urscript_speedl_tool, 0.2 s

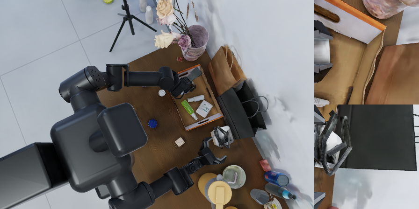R 305 1325 -3, 80 26 54, 56 0 -83, 107. L 172 1459 362, 38 86 33, 65 0 -76, 44. Camera 1488, -2 99 16, 100 2 0

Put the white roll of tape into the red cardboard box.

speedl(in_tool([0.000, 0.000, 0.000, 0.00, 0.00, 0.00]), a=5) # right
rq_move(1) # right
speedl(in_tool([0.001, -0.002, 0.000, 0.01, 0.00, 0.01]), a=5) # left
rq_move(120) # left
